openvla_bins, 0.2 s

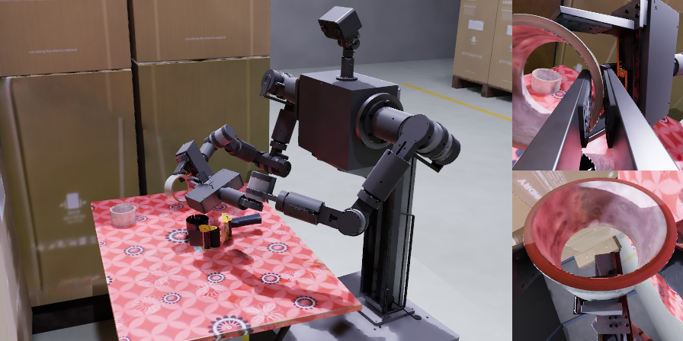R -222 43 1842, -21 46 -86, 45 83 33, 86. L -197 37 1834, -63 -20 75, 72 -52 47, 8. Base. Camera 847, 0 -94 -34

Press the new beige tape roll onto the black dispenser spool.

127 129 128 128 128 128 255 128 128 128 128 128 128 0 128 128 128
